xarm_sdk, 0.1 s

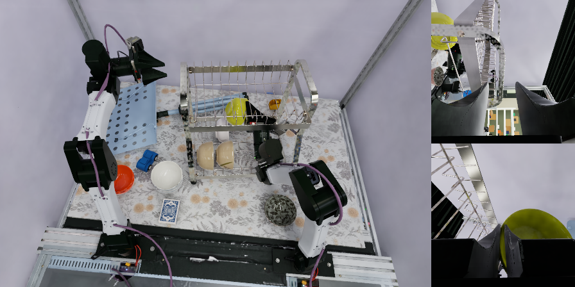R 463 -82 270, 93 12 34, 32 19 -93, 8. L 462 209 412, 27 -96 3, 4 4 100, 37. Camera -123 6 954, 52 2 -85, 8 -100 2
right.set_servo_cartesian([463.2, -81.6, 269.7, -69.9, 7.8, -79.9])
right.set_gripper_position(79)
left.set_servo_cartesian([461.6, 209.4, 411.5, 88.5, 2.6, 15.5])
left.set_gripper_position(369)

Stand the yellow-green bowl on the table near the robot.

right.set_servo_cartesian([400.6, -44.1, 272.0, -71.3, -4.0, -86.6])
right.set_gripper_position(0)
left.set_servo_cartesian([454.2, 203.7, 417.2, 88.4, 0.6, 14.3])
left.set_gripper_position(371)
